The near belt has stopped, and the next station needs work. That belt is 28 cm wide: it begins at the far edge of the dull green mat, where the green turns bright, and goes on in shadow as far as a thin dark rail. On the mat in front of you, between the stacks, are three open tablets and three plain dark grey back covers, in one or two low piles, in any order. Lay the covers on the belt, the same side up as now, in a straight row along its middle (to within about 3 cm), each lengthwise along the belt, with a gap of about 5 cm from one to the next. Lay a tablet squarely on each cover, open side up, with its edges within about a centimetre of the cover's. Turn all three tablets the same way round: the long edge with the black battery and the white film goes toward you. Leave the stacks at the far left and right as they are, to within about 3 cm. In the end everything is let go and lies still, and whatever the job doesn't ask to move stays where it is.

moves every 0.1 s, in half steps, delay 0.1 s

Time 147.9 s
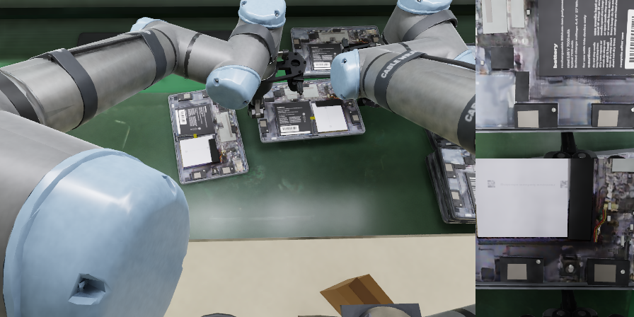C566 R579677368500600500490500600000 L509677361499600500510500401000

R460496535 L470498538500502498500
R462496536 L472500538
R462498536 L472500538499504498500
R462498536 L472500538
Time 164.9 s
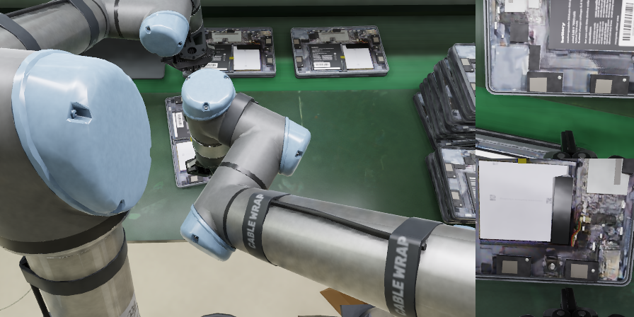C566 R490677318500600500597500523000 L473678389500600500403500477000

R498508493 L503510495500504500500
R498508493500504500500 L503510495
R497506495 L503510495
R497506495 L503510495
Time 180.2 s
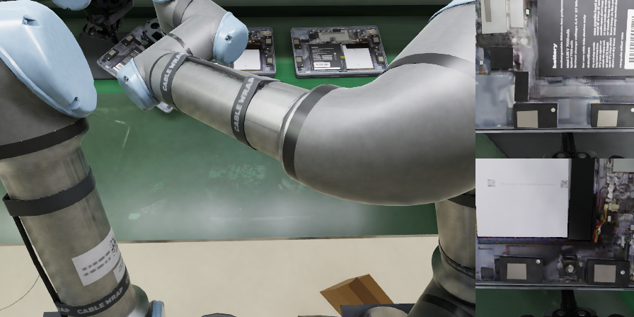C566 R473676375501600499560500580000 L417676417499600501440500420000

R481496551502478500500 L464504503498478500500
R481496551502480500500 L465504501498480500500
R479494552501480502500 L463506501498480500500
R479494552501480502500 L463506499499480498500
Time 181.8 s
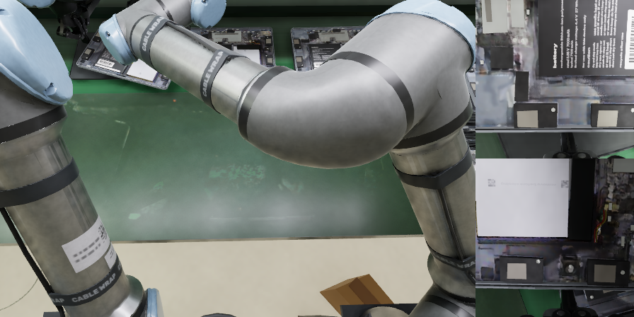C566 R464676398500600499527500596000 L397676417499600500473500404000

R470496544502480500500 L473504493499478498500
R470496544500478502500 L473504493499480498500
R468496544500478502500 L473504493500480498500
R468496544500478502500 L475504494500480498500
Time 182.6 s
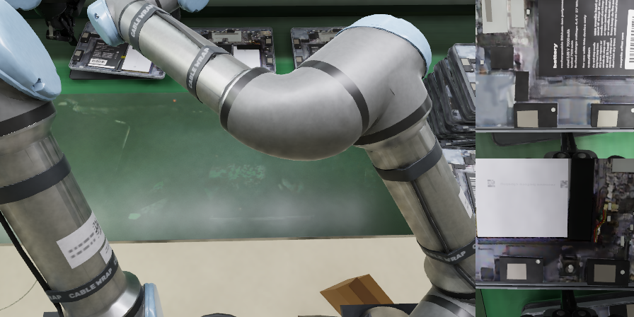C566 R458677408501600499511501599000 L389677416499600500490500401000

R475502527501486502500 L487506495500486498500
R476504523501488502500 L489508495499488498500
R478506521500488502500 L491510496499490498500
R479508517500490500500 L495512497499492498500
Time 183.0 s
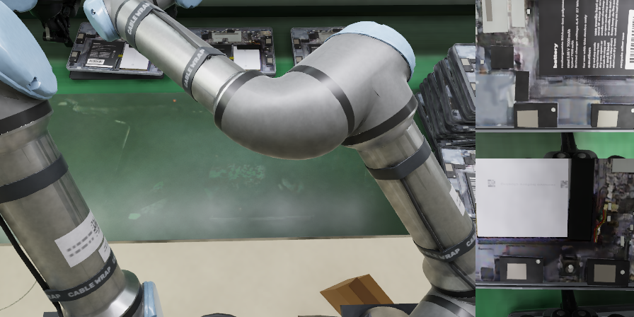C566 R456677411501600500505500600000 L386677415499600500496500400000

R482508516500490500500 L497514495499492498500
R482508514500492500500 L497516495500494498500
R484506513500492502500 L499514496500494498500
R485504511501494502500 L501514496
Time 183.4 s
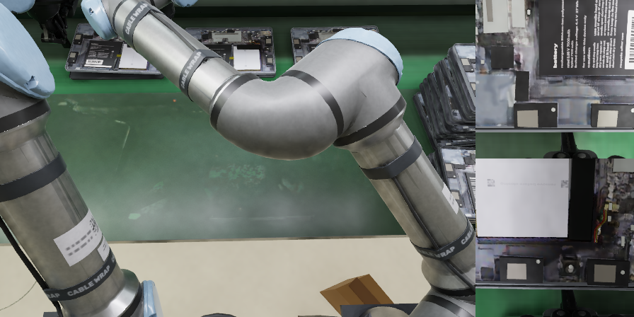C566 R454679413501600499502501600000 L385678414499600500499500400000

R485504509501494502500 L500512498500496498500
R487502509 L502512499499496498500
R488502507 L502510499
R488502505 L504512499
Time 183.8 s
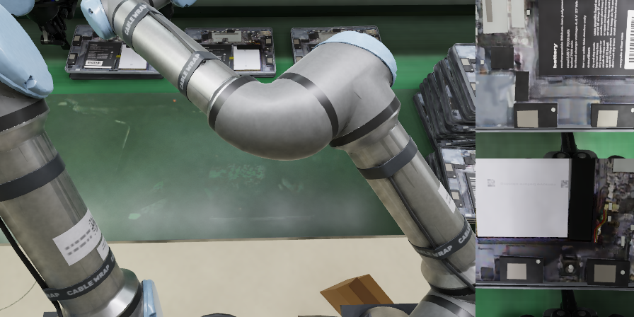C566 R453680415501600500500500600000 L384679414499600500501500400000

R491504504 L506512500
R491504502 L506512500
R491504502 L508512500
R492504500 L508514502
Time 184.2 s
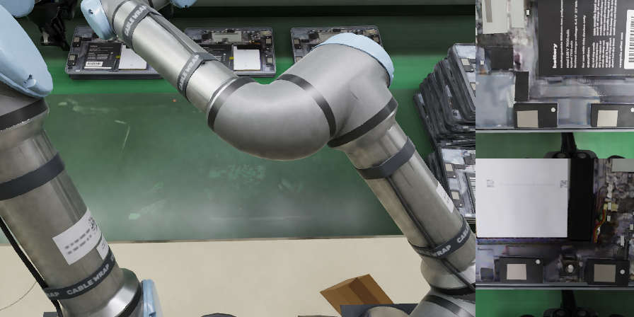C566 R453681415501600500499500600000 L383680414500600500501500400000

R492504500 L508514502
R494504500 L508514500
R494506500 L508514500
R494506500 L508514500
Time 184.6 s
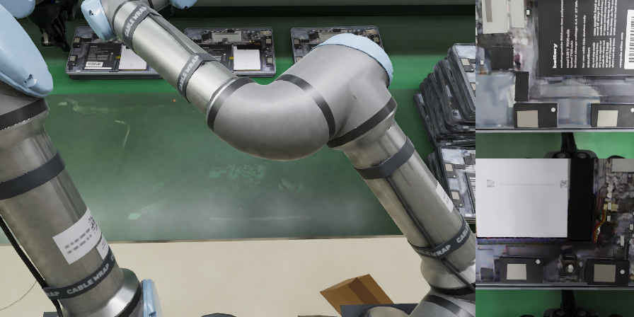C566 R453681415501600500499500600000 L383681414499600500501500400000

R494508500 L508514500
R494508500 L508516500
R494506499 L510514500
R494504499 L511512499
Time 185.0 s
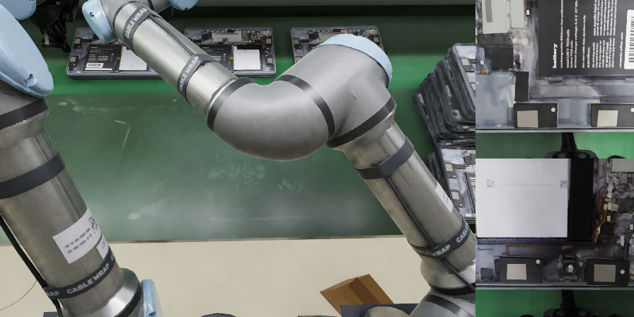C566 R453682415501600500499500600000 L383682414499600500501500400000

R494502499 L511510499
R494500499 L510508500
R494498499 L508508500
R494498500 L508506500
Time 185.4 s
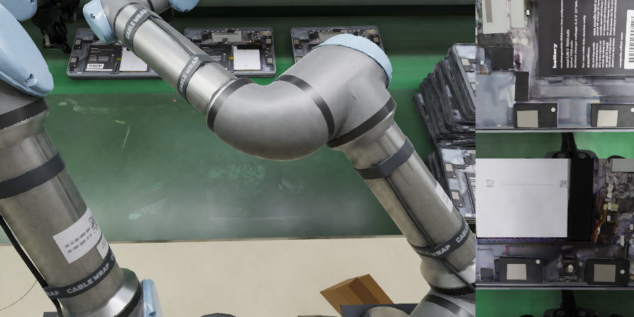C566 R453683415501600500499500600000 L383682414500600500501500400000

R494496500 L508506500
R494496500 L508506500
R494496500 L508506500
R494496500 L508506500
R494496499 L508506500
R494496499 L508506500
R494496499 L508506500
R494496499 L508506500
R494496500 L508506500
R494496500 L508506500
R494496500 L508506500
R504494501 L498502500
R516492504 L486498499
R516480504 L486486499
R516468504 L486476499
R514456501 L490464500
R509450498 L494456499
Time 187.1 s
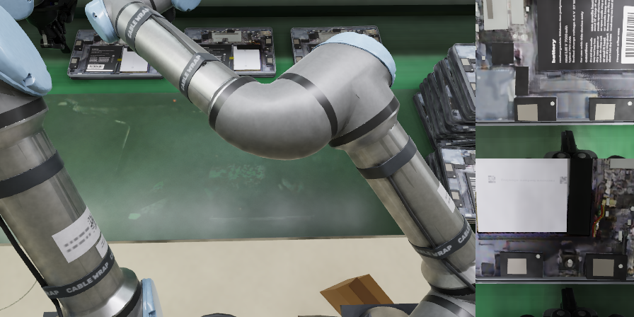C566 R454682415500600500499500600000 L382682414500600499501499400000

R505446497 L497450497
R503446497 L499452496
R501446494500498500540 L500452492502498500540
R500446490500498500540 L499452489502498500540
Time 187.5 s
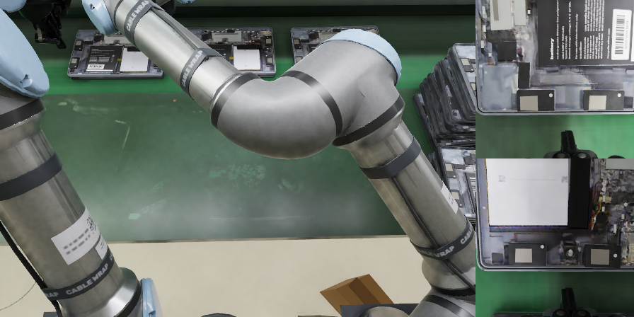C566 R455677415500600500499500600000 L382676413500600499501499400000

R500446485500498500540 L500452485502498500540
R500448485500500500540 L500456484500500500540
R499450481500500500540 L501458478500500500540
R500452475500500500540 L500458475500500500540
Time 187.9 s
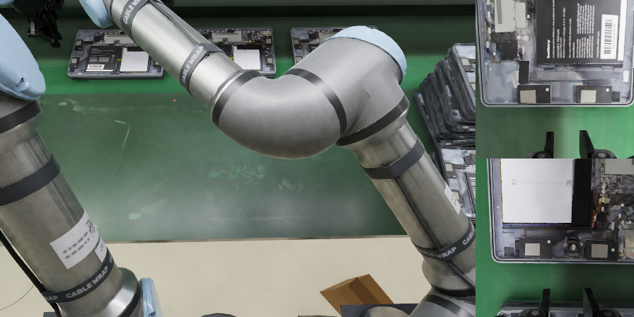C566 R455670413501600500498500600040 L382670412500600500502500400040

R501454471500500500540 L501460471500500500540
R501458471500500500540 L501464471500500500540
R501468480500500500534 L501474478498500500540
R500478485501500502518 L500482484498500500532
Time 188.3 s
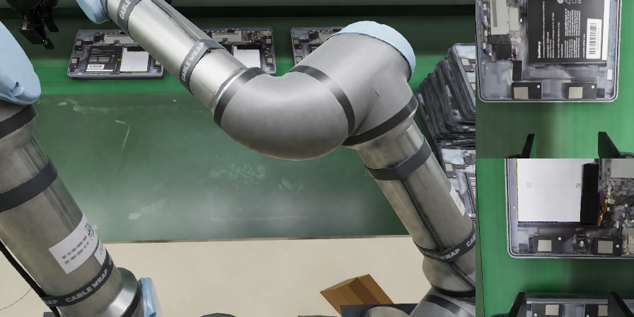C566 R455666410501600499498501600079 L382665409500600500502500400071

R500484494501500502508 L500490490498500500517
R499490496501500502507 L500496494500500500507
R499492498 L500498498500500500506
R498492500
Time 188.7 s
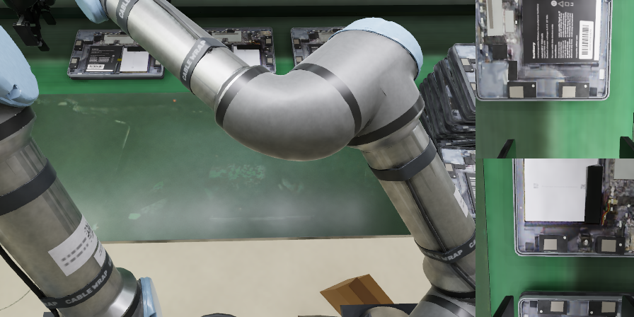C566 R455665409500600500498500600087 L382664407500600500502500400087

R500494500
R500496500
hold
hold
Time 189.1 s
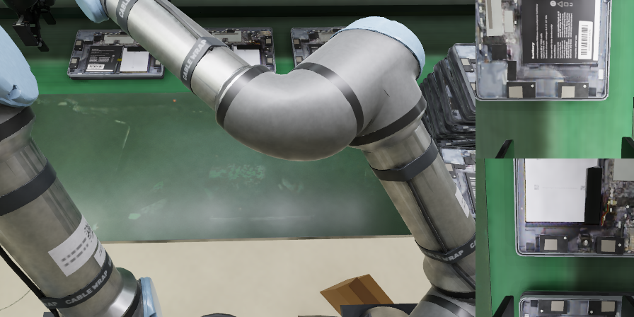C566 R455664409500600500498500600087 L382664407500600500502500400087

hold
hold
hold
hold
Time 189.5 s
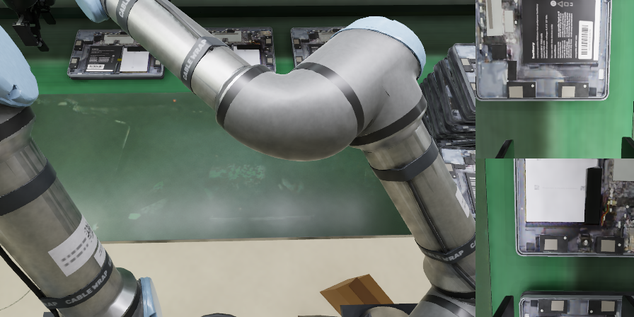C566 R455664409500600500498500600087 L382664408500600500502500400087

hold
hold
hold
hold
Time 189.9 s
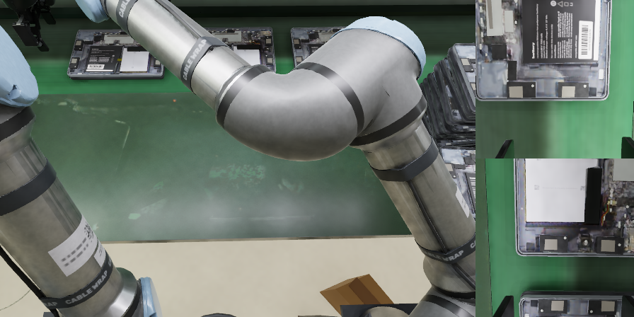C566 R455664409500600500498500600087 L382664408500600500502500400087

hold
hold
hold
hold
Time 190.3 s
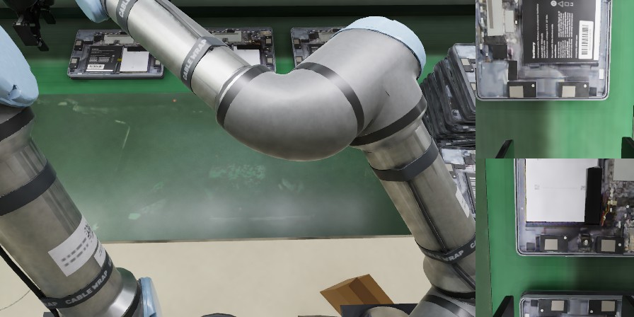C566 R455664409500600500498500600087 L382664408500600500502500400087

done
